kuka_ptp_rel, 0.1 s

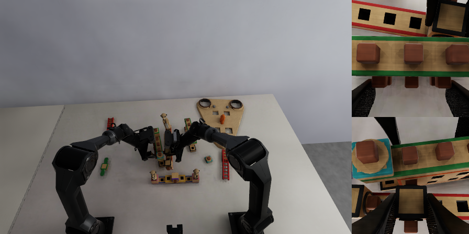R joints 29 116 -71 45 42 -93, 325 7 81, 0 59 -81, 100 2 1, 31. L joints -18 114 -65 -43 42 94, 348 91 66, 8 -50 -86, -99 -17 0, 77. Camera -96 -35 887, 62 0 -79, -3 -100 -3

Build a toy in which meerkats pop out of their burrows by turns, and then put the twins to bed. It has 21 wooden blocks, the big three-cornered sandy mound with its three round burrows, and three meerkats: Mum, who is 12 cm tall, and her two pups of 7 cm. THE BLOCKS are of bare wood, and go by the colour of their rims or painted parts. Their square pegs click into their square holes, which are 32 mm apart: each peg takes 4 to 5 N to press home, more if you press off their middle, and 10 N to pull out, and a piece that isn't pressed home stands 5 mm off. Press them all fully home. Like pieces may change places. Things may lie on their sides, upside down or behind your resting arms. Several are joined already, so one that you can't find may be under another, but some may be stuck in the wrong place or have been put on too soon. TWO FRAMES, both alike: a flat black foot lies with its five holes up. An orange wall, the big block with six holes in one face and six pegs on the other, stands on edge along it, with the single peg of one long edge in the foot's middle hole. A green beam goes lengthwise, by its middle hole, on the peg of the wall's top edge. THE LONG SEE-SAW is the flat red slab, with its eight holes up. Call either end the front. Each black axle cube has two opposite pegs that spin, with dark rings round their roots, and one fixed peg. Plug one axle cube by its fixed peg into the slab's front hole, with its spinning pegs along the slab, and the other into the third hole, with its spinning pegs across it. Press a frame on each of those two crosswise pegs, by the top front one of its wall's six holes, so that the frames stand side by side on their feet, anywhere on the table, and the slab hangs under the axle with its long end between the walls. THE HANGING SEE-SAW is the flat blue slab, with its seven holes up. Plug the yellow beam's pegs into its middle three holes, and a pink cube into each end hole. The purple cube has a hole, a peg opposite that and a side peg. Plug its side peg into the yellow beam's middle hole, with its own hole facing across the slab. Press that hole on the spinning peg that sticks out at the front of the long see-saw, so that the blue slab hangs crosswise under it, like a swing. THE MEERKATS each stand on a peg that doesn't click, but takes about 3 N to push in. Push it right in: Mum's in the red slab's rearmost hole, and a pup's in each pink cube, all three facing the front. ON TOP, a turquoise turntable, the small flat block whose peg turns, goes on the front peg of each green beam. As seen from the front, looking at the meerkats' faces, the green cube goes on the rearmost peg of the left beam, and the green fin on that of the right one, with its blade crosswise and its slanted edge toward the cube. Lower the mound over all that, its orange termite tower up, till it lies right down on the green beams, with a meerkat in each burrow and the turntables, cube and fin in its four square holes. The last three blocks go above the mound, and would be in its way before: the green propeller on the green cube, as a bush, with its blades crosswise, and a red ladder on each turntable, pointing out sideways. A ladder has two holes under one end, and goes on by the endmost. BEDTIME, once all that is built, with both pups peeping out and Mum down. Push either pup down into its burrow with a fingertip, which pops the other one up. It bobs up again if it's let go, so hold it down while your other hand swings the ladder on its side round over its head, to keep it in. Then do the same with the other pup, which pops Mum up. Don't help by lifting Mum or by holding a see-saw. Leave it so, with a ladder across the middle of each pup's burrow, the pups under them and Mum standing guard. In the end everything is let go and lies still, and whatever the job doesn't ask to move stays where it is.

R: PTP_REL {A1 -0.55, A2 0.41, A3 -0.08, A4 1.90, A5 1.16, A6 -2.92}
R: GRIP(0.0)
L: PTP_REL {A1 0.09, A2 0.06, A3 -0.23, A4 0.00, A5 0.61, A6 0.12}
L: GRIP(35.7)
